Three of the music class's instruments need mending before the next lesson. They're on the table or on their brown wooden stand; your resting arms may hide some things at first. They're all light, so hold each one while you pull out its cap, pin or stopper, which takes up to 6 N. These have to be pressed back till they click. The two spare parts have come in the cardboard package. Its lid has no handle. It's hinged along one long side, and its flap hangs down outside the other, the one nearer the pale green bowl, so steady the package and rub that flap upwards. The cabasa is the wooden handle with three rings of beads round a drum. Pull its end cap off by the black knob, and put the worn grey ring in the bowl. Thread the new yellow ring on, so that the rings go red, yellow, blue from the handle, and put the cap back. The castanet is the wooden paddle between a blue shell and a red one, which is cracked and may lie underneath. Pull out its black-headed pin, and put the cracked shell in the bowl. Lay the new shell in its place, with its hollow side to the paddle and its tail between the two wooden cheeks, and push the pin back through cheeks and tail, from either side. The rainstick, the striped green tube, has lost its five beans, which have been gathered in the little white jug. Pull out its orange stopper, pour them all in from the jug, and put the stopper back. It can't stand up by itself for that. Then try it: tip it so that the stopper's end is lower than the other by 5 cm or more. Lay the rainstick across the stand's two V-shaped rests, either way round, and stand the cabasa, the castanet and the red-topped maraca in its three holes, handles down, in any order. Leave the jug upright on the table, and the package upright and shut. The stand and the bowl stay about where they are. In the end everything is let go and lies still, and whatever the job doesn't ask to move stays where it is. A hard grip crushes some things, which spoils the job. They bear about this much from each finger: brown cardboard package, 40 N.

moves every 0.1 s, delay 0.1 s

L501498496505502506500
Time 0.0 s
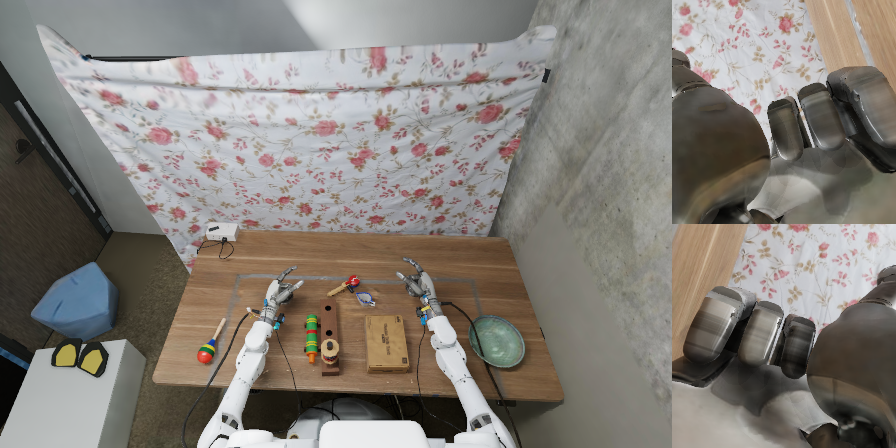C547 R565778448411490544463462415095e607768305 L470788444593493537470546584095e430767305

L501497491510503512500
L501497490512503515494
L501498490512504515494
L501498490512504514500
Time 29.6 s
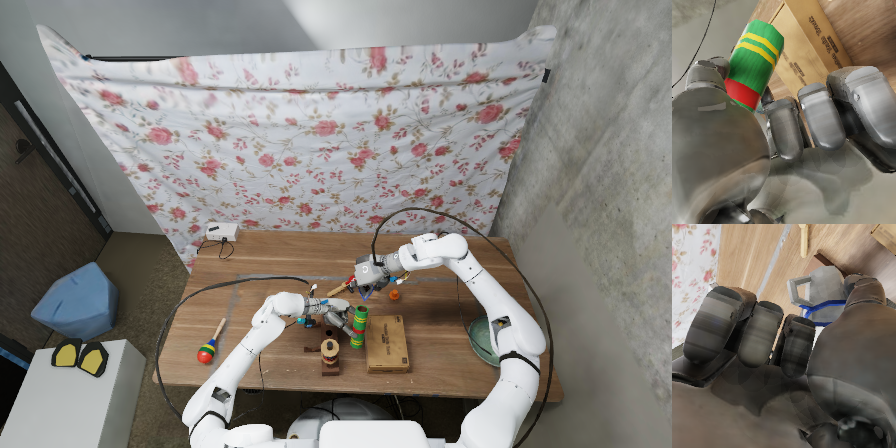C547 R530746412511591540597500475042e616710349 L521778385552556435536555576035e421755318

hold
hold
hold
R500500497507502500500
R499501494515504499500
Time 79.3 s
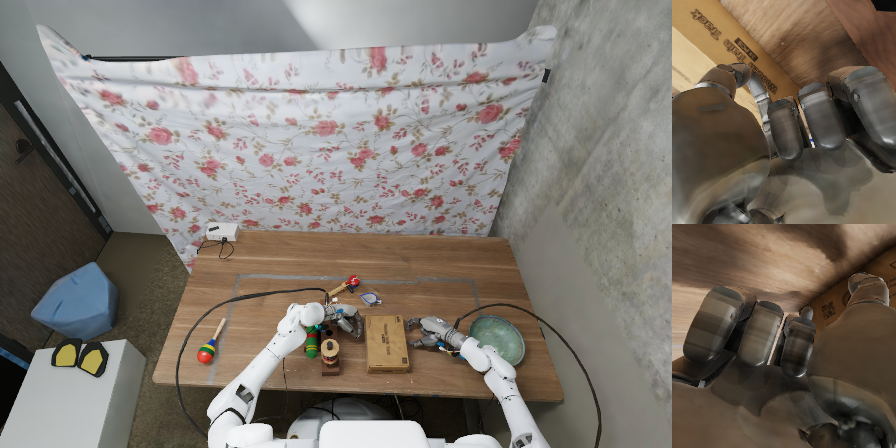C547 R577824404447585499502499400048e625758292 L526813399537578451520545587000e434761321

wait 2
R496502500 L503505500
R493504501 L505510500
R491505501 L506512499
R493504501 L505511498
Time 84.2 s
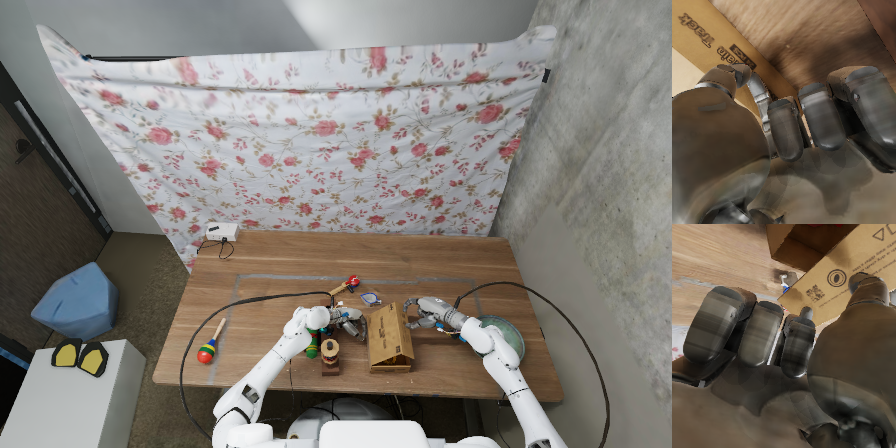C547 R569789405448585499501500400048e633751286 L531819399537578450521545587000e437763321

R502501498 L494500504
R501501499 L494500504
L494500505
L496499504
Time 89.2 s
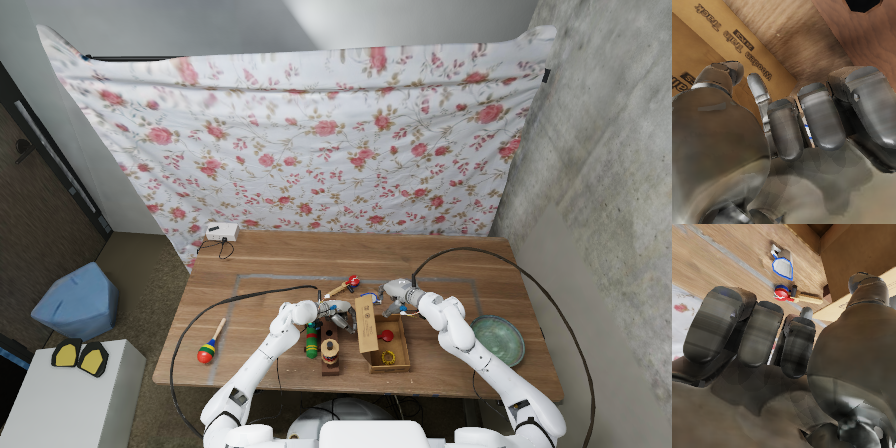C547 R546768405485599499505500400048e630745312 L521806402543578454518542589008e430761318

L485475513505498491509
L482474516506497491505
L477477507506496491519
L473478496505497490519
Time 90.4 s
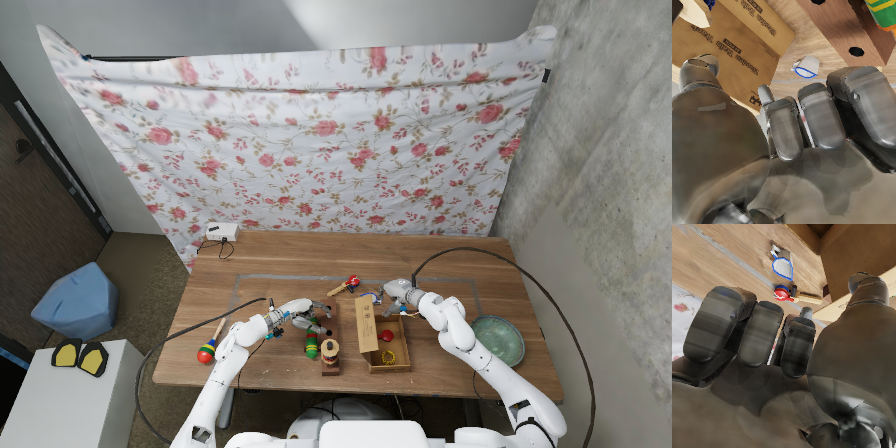C547 R546768405485599499505500400048e630745312 L494786396571565474521515597049e415759292

L475513473504497492516
L480514475503497492508
L488509484501498495500
L500506488501498496500
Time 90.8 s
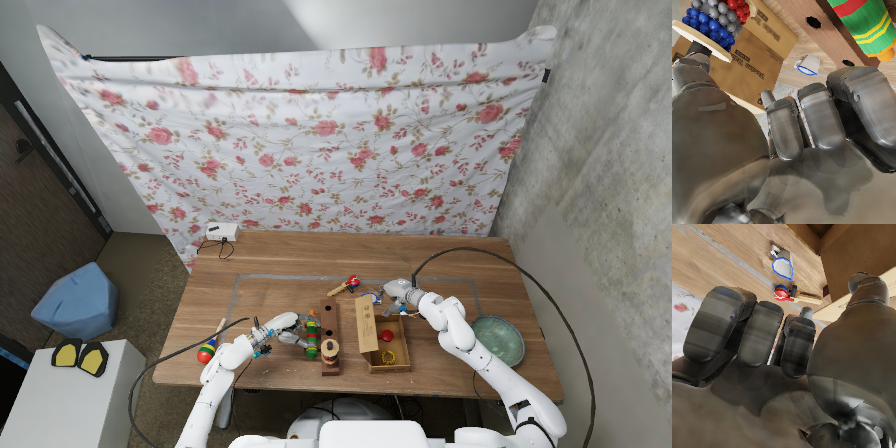C547 R546768405485599499505500400048e630745312 L485790387578559480519508598064e414760282

L508502490503498495500
L512503488502499495500
L510503490502500496500
L509503491501500496500
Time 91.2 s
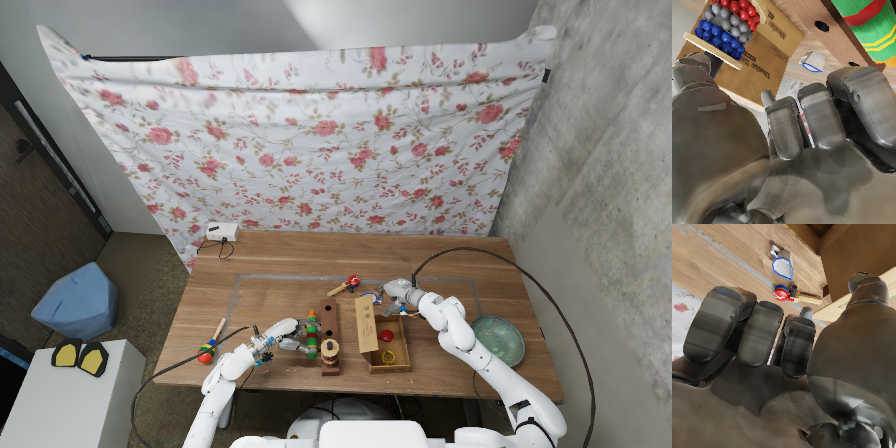C547 R546768405485599499505500400048e630745312 L487790383582555484517503598064e416762277

L507503492501499497500
L506504493501499497500
L507502493
L507502494501500497500
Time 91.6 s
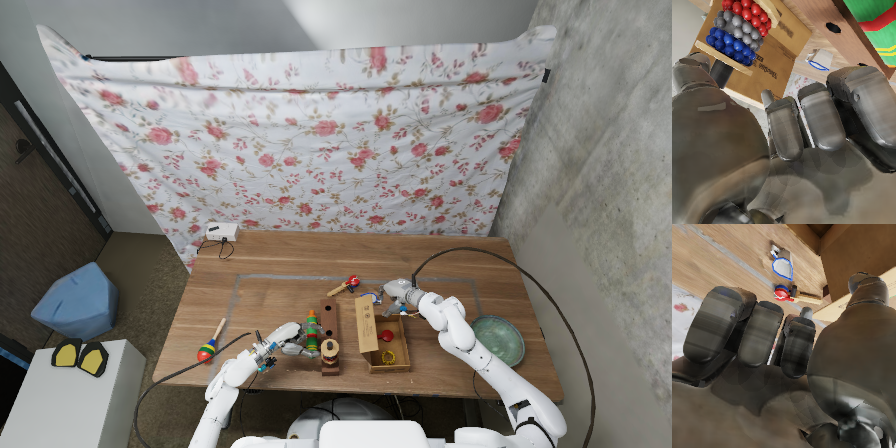C547 R546768405485599499505500400048e630745312 L490791381584552486516500599064e418763275

L506502494
L503502496
L501501498
hold
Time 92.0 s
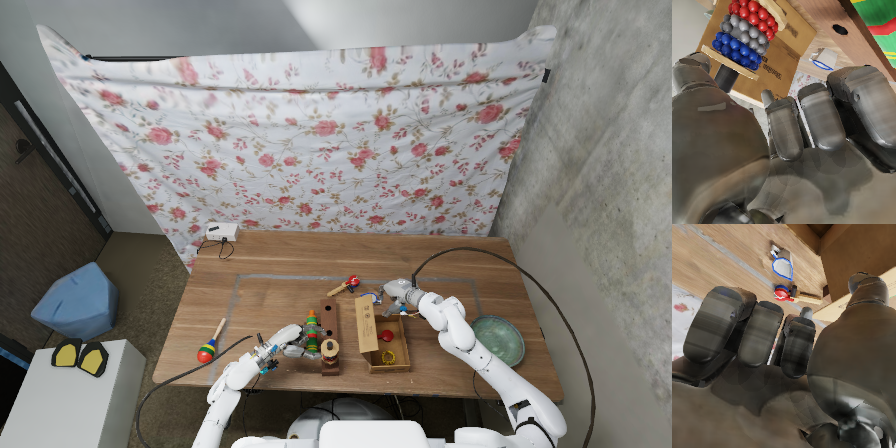C547 R546768405485599499505500400048e630745312 L491791380585550486517499599064e420764274

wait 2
L505508498
L509515498
L508514498
L507510499
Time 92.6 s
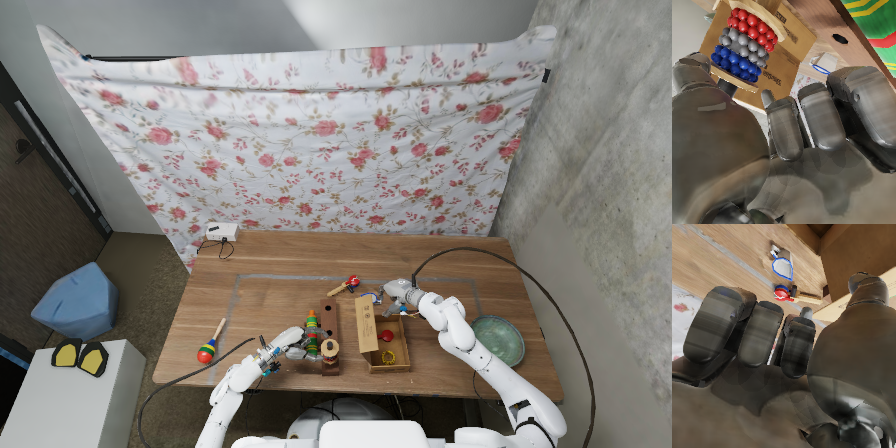C547 R546768405485599499505500400048e630745312 L493795379585550486517499599064e421765275

L507508500
L507509499
L504505499
L504505500
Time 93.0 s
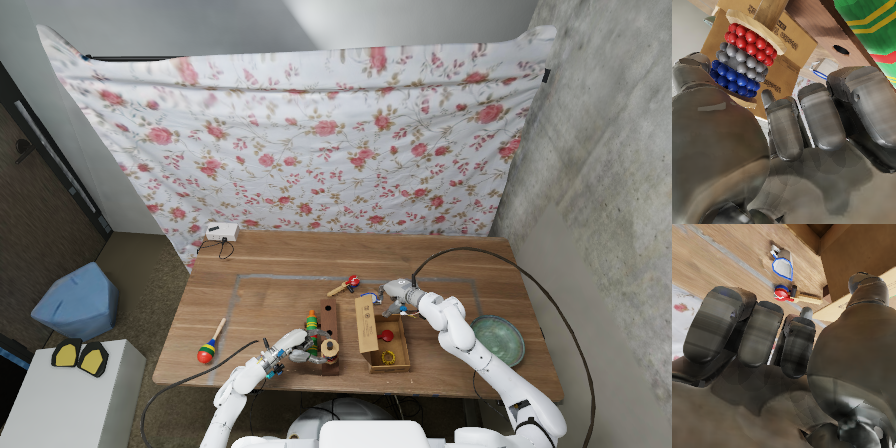C547 R546768405485599499505500400048e630745312 L495798378585550486517499599064e423767275

L504505500
L505507499
L504506499
L504505500
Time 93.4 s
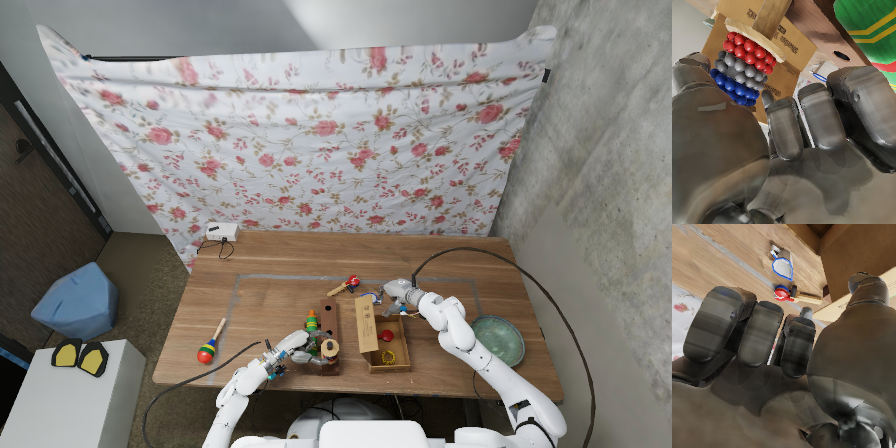C547 R546768405485599499505500400048e630745312 L497800378585550486517499599064e424767275

L503503500
L502502500500500500460
L501501500500500500460
L500501500500500500460
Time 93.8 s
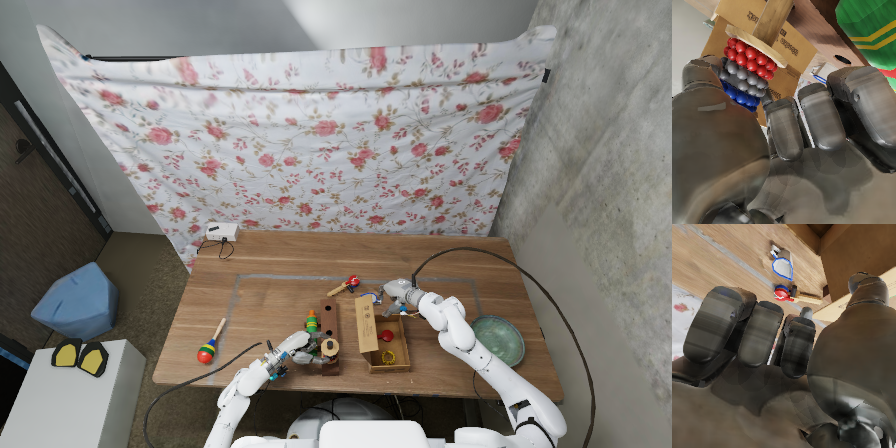C547 R546768405485599499505500400048e630745312 L498800378586550486517499599044e425768276

L500502500499500500460
L500502500499500500460
L500502500500500500460
hold
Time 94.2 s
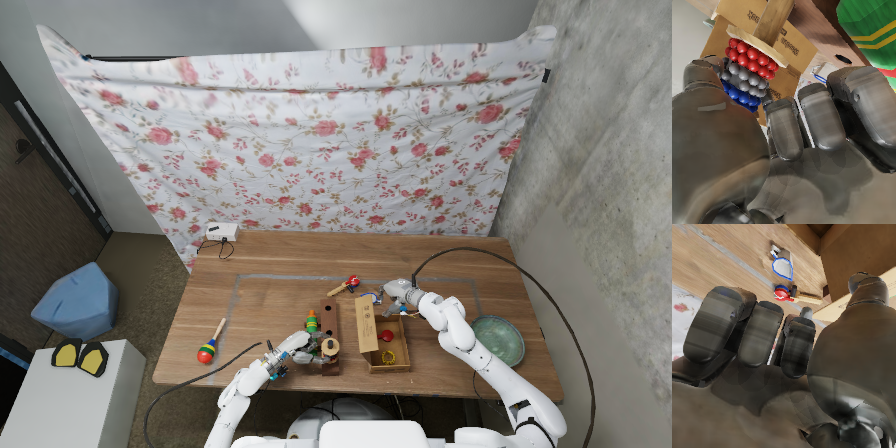C547 R546768405485599499505500400048e630745312 L498800378586550486517499599043e425768276

hold
hold
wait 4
R487497493499495502500
R474494486498489504500
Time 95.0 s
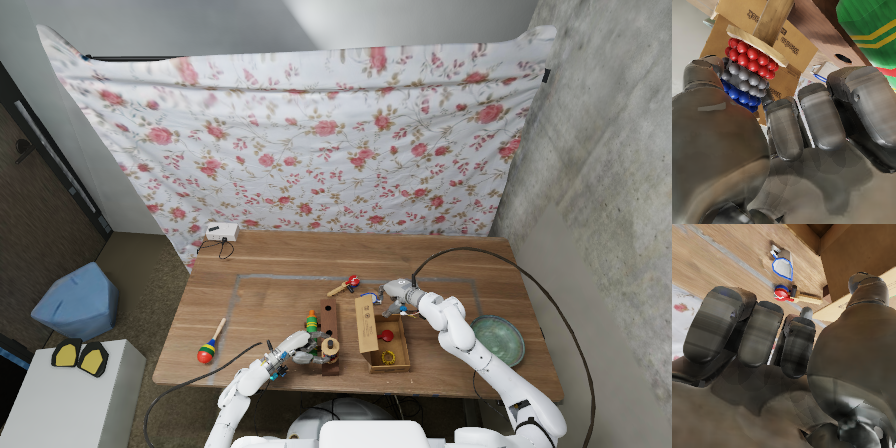C547 R545768404485599498507499400048e630745312 L498800378586550486517499599043e425768276

R471492486498488505500
R472493488499489505500
R470495486499488506500
R470497486499488505500
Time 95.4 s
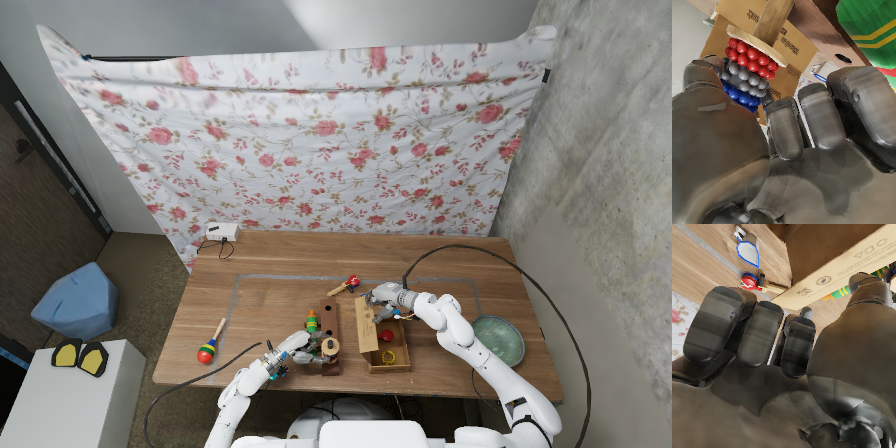C547 R534766397479598492524497403048e628746314 L498800378586550486516499599043e425768276

R471500487498488505496
R468502486498488506500
R470504487499489505500
R470508486499488505500
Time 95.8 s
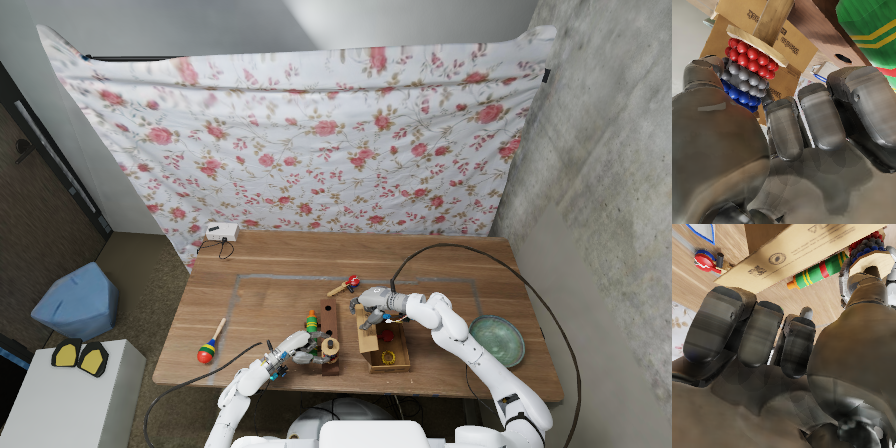C547 R522767391475596486540497408046e624749317 L498800378586550486516499599043e425768276

R469510486498488505500
R471511487498489505500
R481506492499493504500
R485506494499495503500
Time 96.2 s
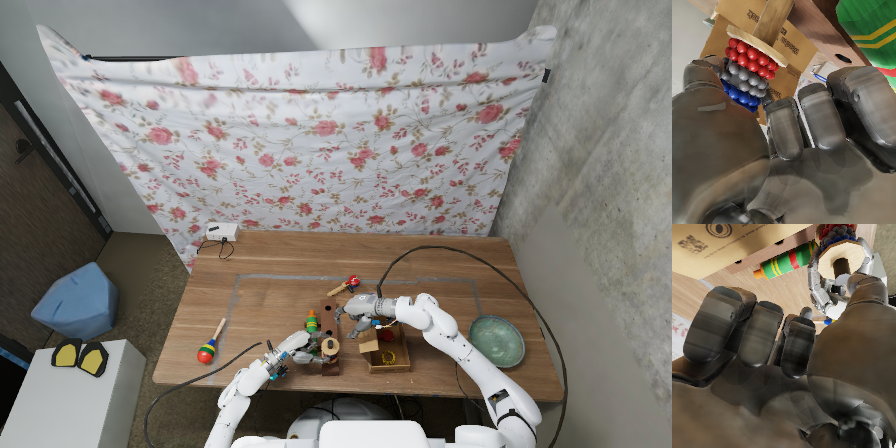C547 R512771385471594480554498416046e620752319 L498800378586550486516499599043e425768276

R485507494499495502500
R484507493499494502500
R487505495499495502500
R489504497499497502500
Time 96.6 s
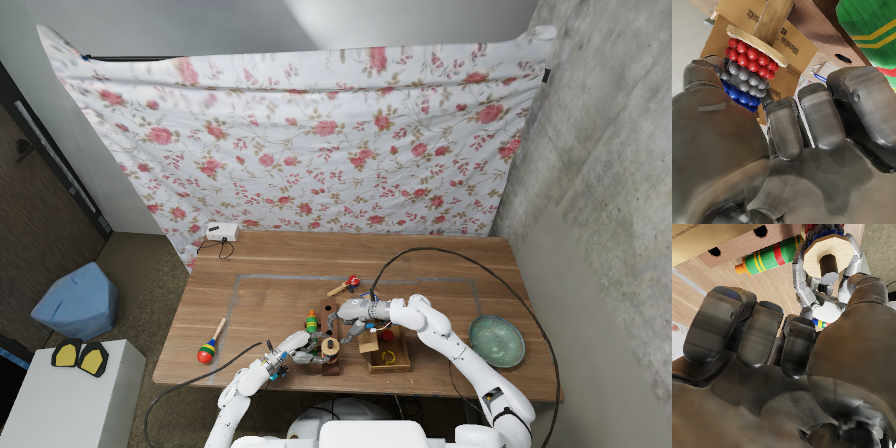C547 R507773382471593476560498420046e618753320 L498800378586550486516499599043e425768276

R491503498500497502500
R492502498500497502500
R493502498
R492502498500498501500
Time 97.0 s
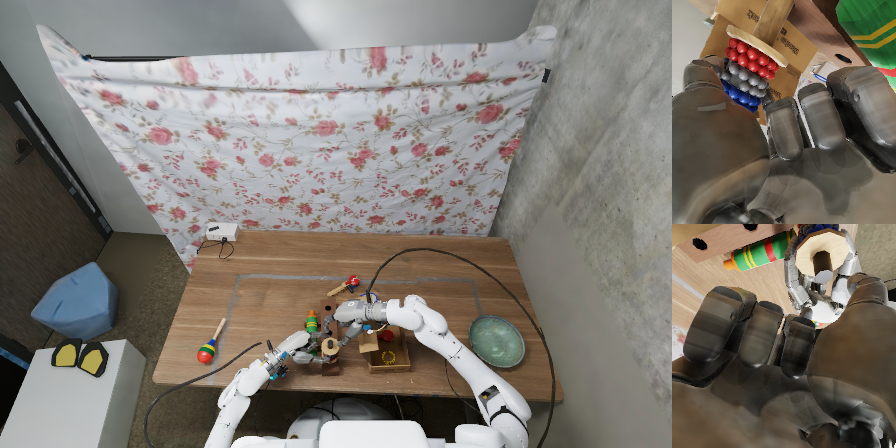C547 R504775381470592474563499423046e616754321 L498800378586550486516499599043e425768276

R492503497500497502500
R495501499
R498500501
R498499501
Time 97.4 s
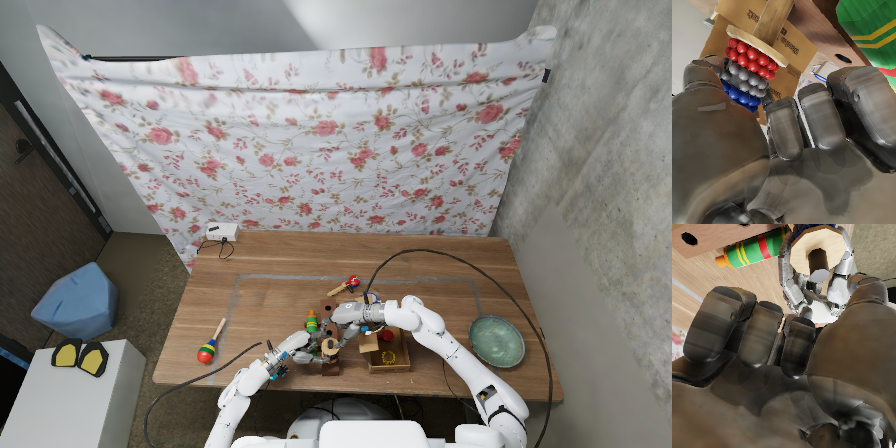C547 R502776380469591473566500424046e615755322 L498800378586550486516499599043e425768276

R498499501
R498498501
R498498501
hold
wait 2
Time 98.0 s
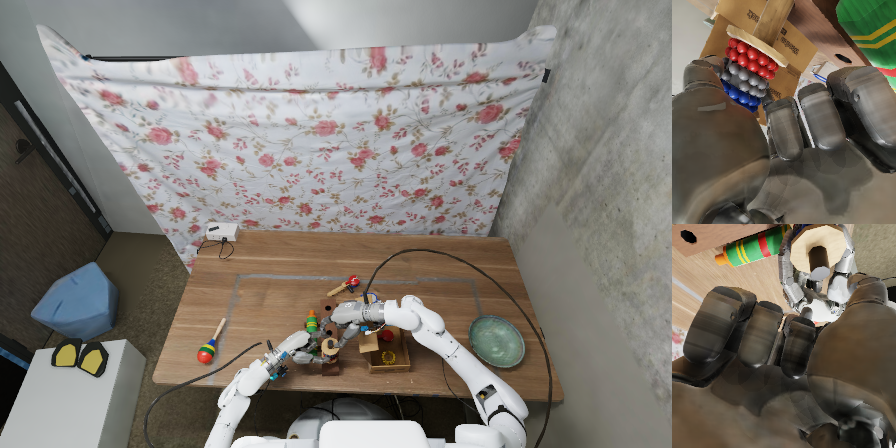C547 R502776380469591473566500425046e614755322 L498800378586550486516499599043e425768276

hold
R500509502498500500500
R499516503497500500500
R500515502
R499512500
R498511499
